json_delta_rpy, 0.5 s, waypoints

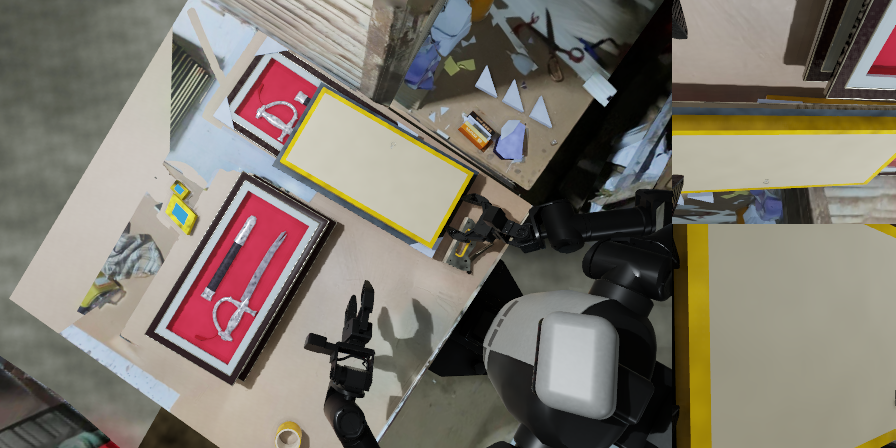R 269 -253 65, 70 -3 -72, -3 -100 0, 92. L 420 80 197, 30 -77 -56, -2 -59 80, 92. Camera 555 17 1343, 1 -5 -100, -87 -49 2

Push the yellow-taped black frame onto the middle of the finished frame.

{"right": {"position": {"x": 79.9, "y": 14.3, "z": 0.5}, "rotation": {"roll": 0.3, "pitch": -0.4, "yaw": -3.8}}, "left": {"position": {"x": 0.0, "y": 0.2, "z": -0.2}}}
